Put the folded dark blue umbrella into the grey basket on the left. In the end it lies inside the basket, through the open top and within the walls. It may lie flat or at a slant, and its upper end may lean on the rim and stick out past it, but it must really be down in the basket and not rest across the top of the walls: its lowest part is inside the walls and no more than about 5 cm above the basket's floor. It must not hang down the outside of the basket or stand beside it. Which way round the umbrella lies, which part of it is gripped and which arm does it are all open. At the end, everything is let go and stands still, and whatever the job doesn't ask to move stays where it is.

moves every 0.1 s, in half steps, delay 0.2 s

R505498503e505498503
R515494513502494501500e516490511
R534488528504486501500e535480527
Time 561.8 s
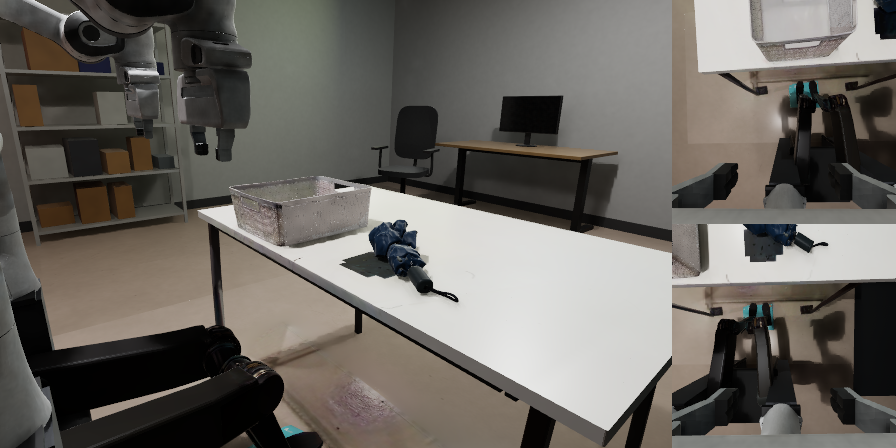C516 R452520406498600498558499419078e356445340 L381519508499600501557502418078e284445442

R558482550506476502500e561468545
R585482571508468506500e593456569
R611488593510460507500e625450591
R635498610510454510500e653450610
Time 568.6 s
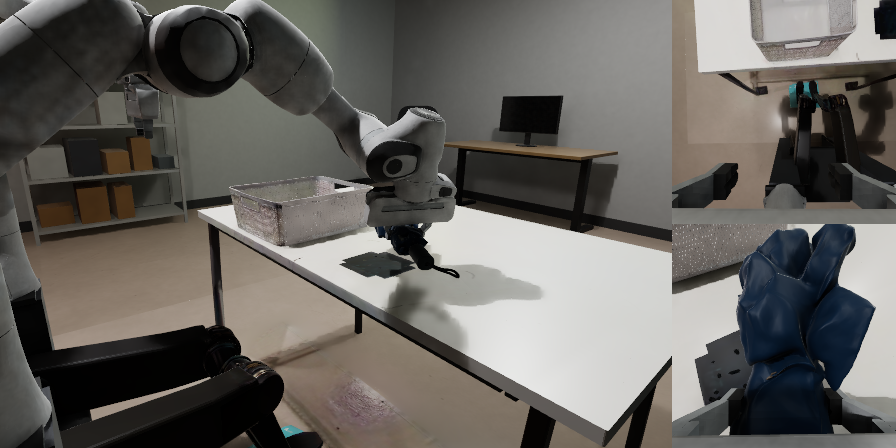C516 R538568480495595532598498519061e447483401 L381519508499600501557502418078e284445442

R482492480495498504490
R485502480493498503490
R487496484
R491486492
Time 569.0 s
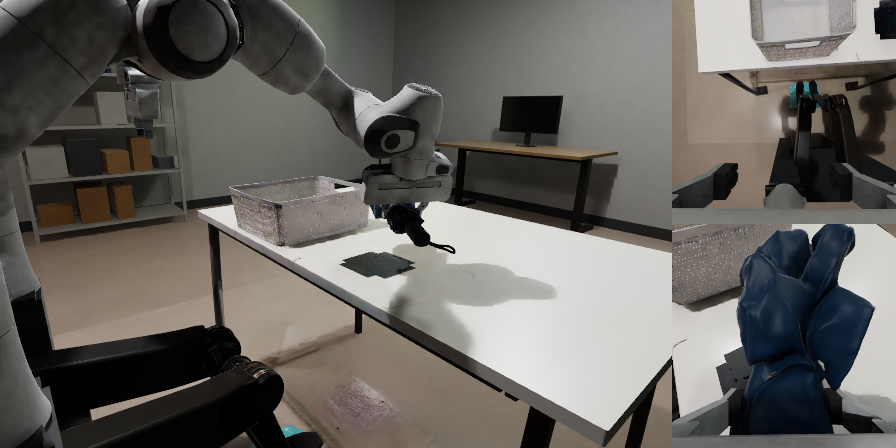C516 R536565480494595531598500519061e445479401 L381519508499600501557502418078e284445442

R493480495
R495480497
R496488499
R497496501
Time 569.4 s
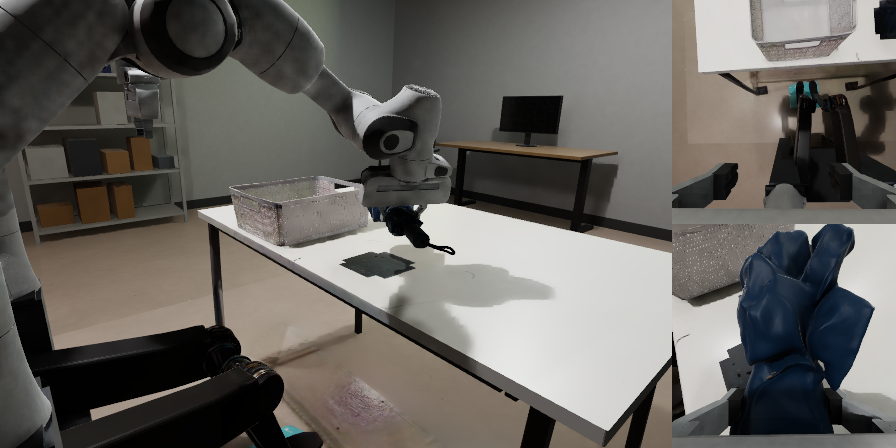C516 R535563479494595529598500520061e444478400 L381519508499600501557502418078e284445442

R499504502
R501508503
R502508504
R504504505
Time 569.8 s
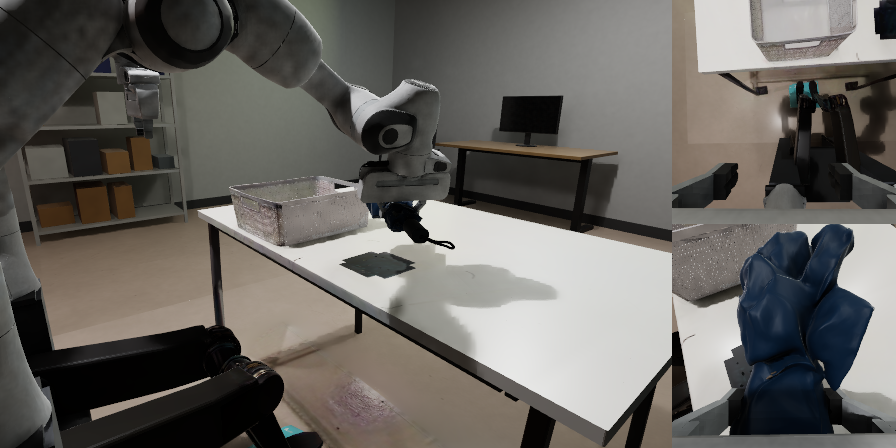C516 R535562478494596529598500520061e443476400 L381519508499600501557502418078e284445442

R507502505
R507502505
R508502503
R508502503
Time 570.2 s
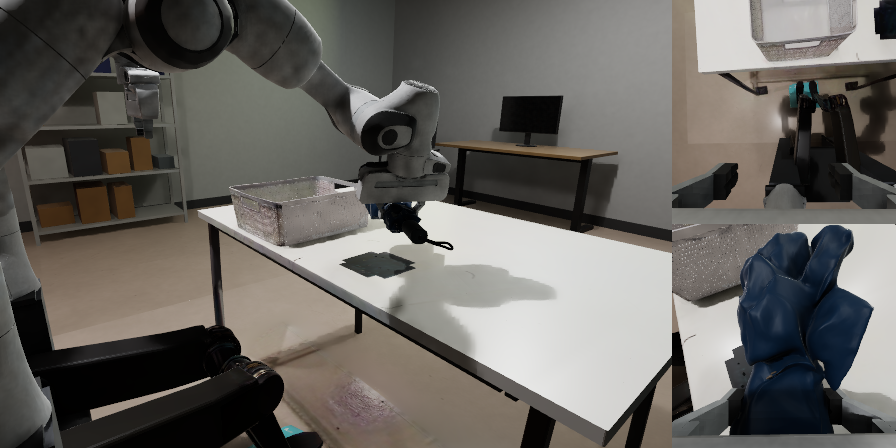C516 R534562478494596529598500520061e443477400 L381519508499600501557502418078e284445442

R507502505
R507502505
R505502506
R505502506
R505500503
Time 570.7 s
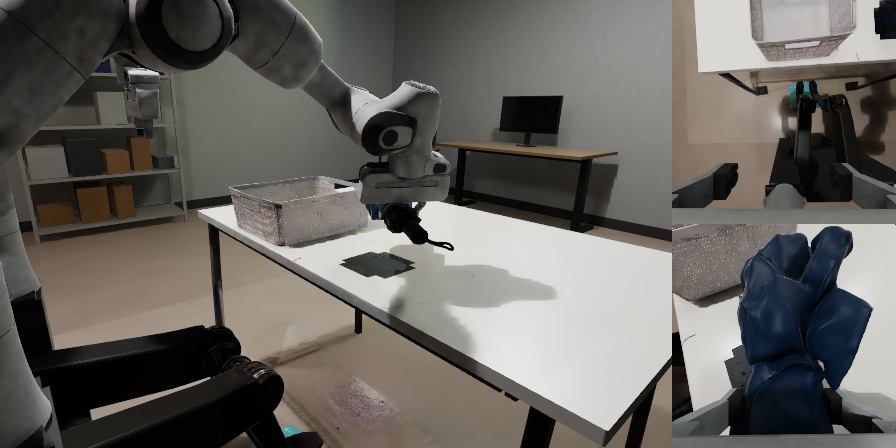C516 R535563478494595529598501520061e444477399 L381519508499600501557502418078e284445442

hold
hold
hold
hold
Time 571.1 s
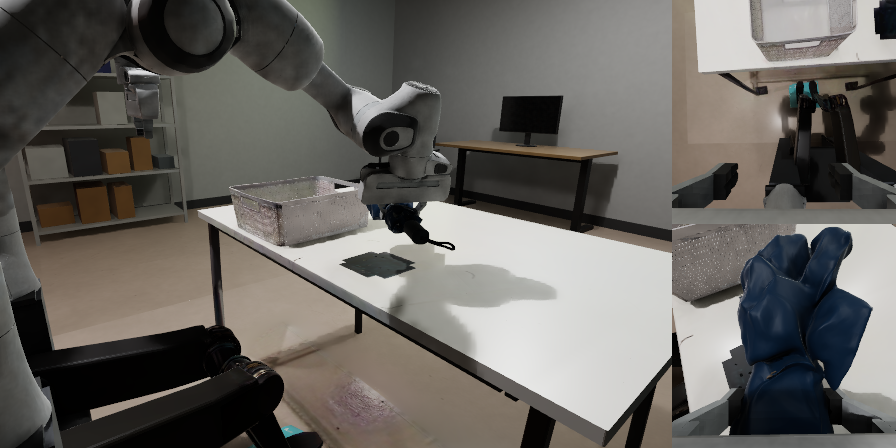C516 R535563479494595529598500520061e444477400 L381519508499600501557502418078e284445442

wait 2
R476472525502506501490
R454444553502512501490
R437436571502514501490
R426434580500514500490
R422442575500514500490
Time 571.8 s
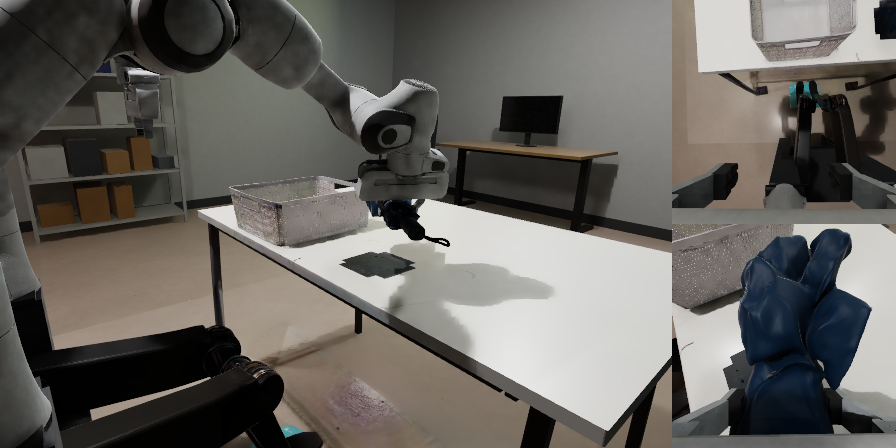C516 R532559484495595531599501515061e442476401 L381519508499600501557502418078e284445442

R442464545498510499490
R446476536498510499490
R447482534498512499490
R440480541498514499490
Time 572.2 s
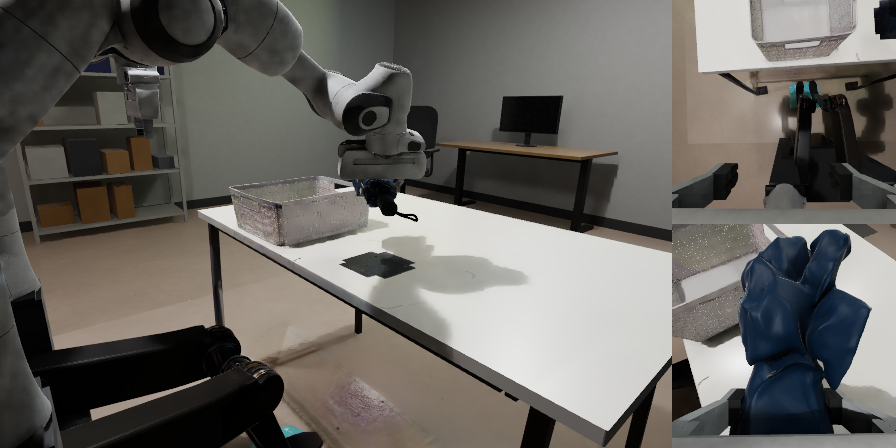C516 R523552497496594533599500510061e437474405 L381519508499600501557502418078e284445442

R448482530497510498490
R442478535497510498490
R440478538497510498490
R435476545497512498490
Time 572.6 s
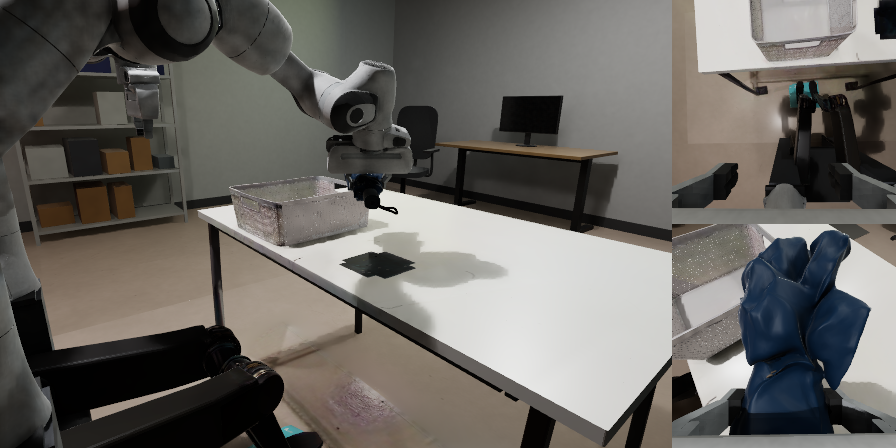C516 R517550505498594534600500505061e434473407 L381519508499600501557502418078e284445442

R448480530497510498490
R447482534497510498490
R447482539497512498490
R443482548498514499490
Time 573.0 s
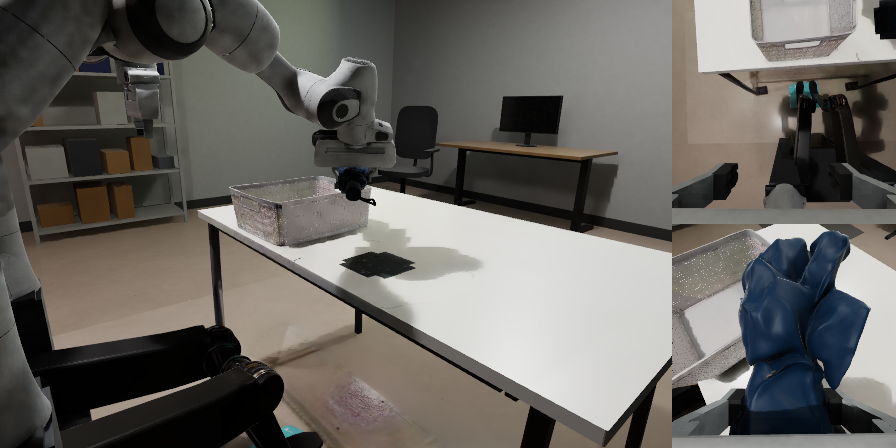C516 R508547514499594534600501500061e431473410 L381519508499600501557502418078e284445442

R456484535498510499490
R454482541497510498490
R454484546498512496490
R449484557498514496490
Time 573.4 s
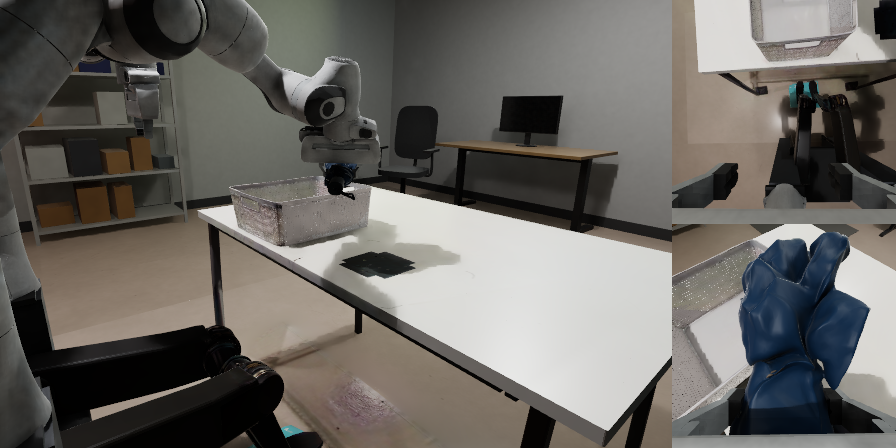C516 R500546521500594534600502495061e427472413 L381519508499600501557502418078e284445442

R461488546499510497490
R458494554499510497490
R460498558499512497490
R456500567499514494490
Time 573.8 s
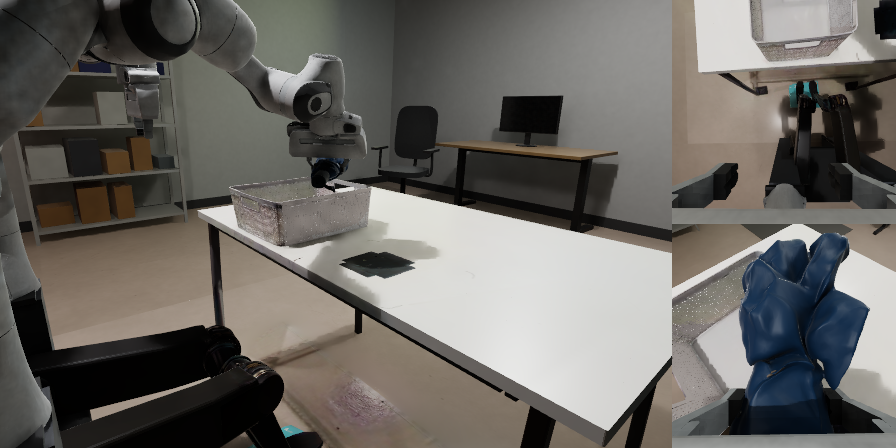C516 R492544529502594534599502490061e424473416 L381519508499600501557502418078e284445442

R466502552499510494490
R462506559499510494490
R460508562499510497490
R455510569501514496490
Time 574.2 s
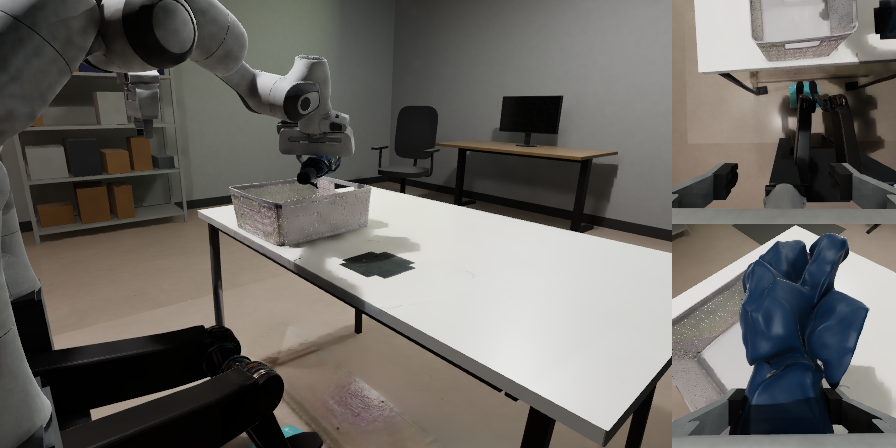C516 R485544537504594534599502484061e421476420 L381519508499600501557502418078e284445442

R467508555498510496490
R465522554498508496490
R464532555498504496490
R461542560498504496490
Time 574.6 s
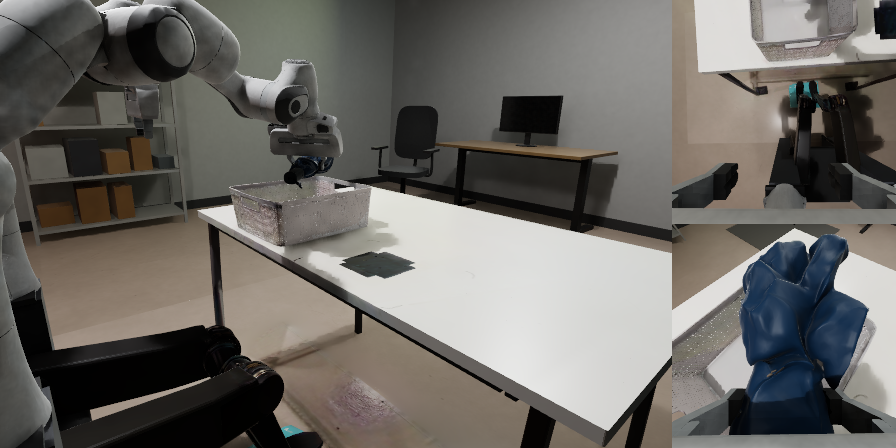C516 R478546546506594535598502479061e418481425 L381519508499600501557502418078e284445442

R471532546498504496490
R476548539
R483562532
R484574530
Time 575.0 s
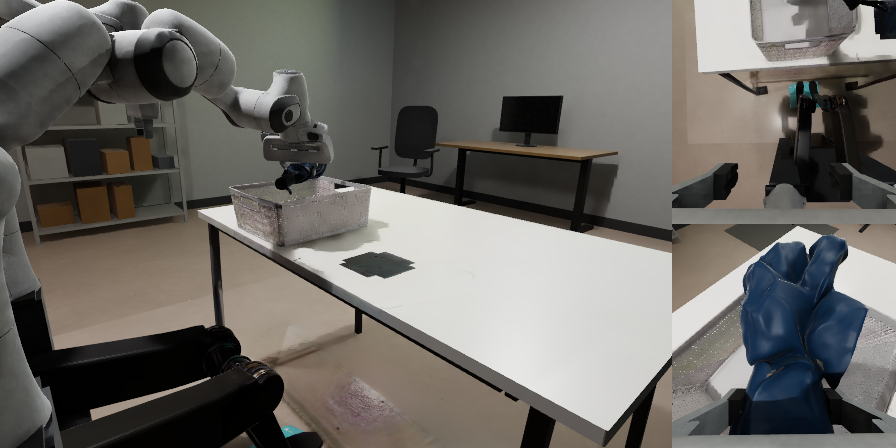C516 R472552553506594535597502477061e417489429 L381519508499600501557502418078e284445442

R491558523
R495564521499500494490
R498570518499500494490
R498574513500500493490
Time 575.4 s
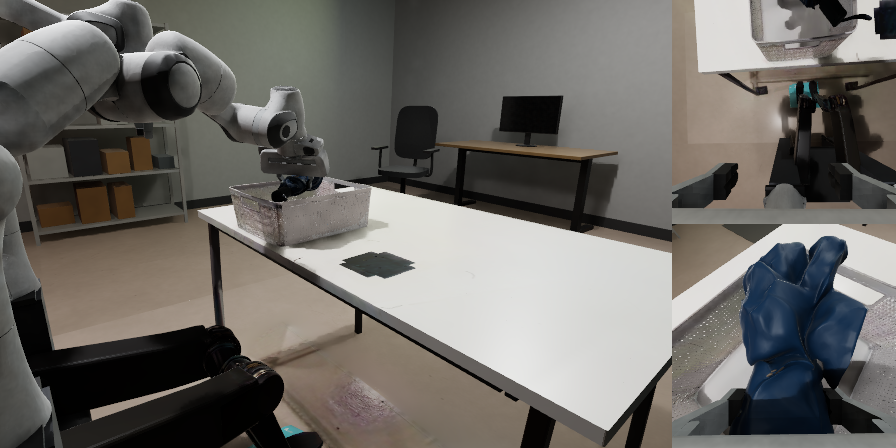C516 R470563556505594533597503477061e417496432 L381519508499600501557502418078e284445442

R499562512500500493490
R498556511500500493490
R499546509
R499536509
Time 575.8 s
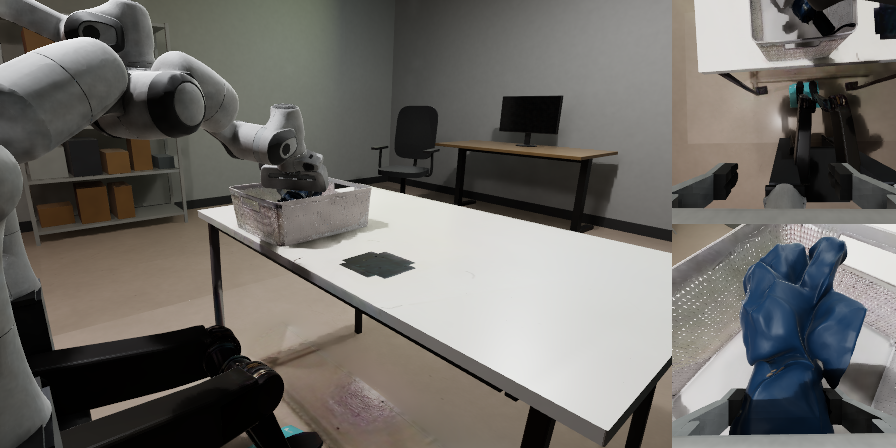C516 R470574557506594533597502477061e417503434 L381519508499600501557502418078e284445442

R502532508
R500526507
R500522507
R500518507
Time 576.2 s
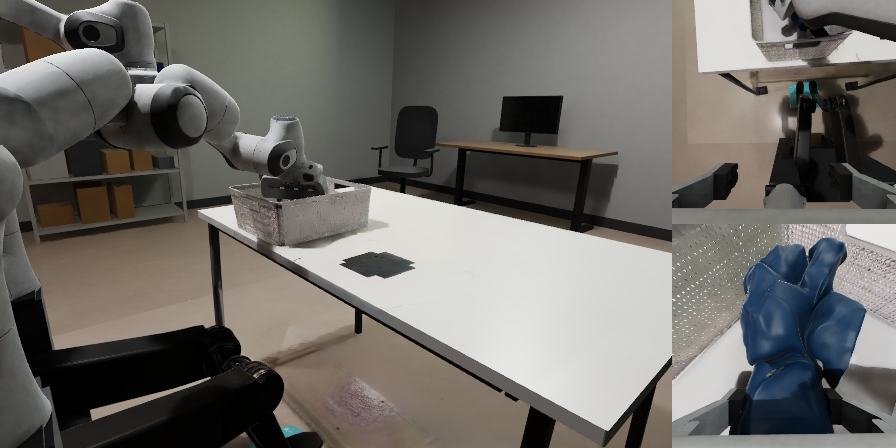C516 R470580557506594533597502477061e417507435 L381519508499600501557502418078e284445442

R500516507
R500516507
R500516507
R500512507
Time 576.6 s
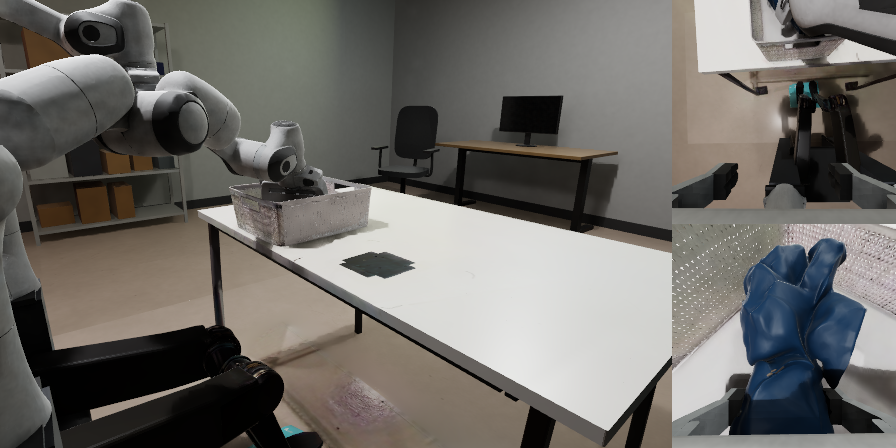C516 R470583557506594533597502477061e417509435 L381519508499600501557502418078e284445442

R498506506
R499504504
R498504503
R498504503
